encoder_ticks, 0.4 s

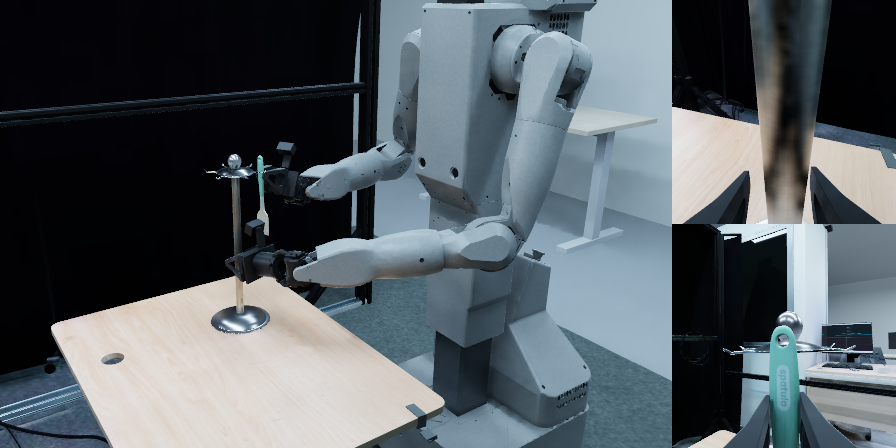R joints 16 -31 6 112 -34 26 16, 519 -214 353, 77 45 45, 50 -86 0, 17. L joints 19 4 -32 -70 7 1 42, 620 -178 161, 33 -93 -15, -94 -33 0, 37. Torso joints -345. Base. Camera 1195 1148 775, -52 -79 -34, -84 55 0
2230,1697,2122,3321,1659,2339,2224,17,2264,2092,1684,1253,2124,2058,2524,37,-345,0,0,2048

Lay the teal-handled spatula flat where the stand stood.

2253,1646,2144,3397,1689,2157,2181,0,2252,2107,1690,1216,2133,2059,2535,53,-345,0,0,2048
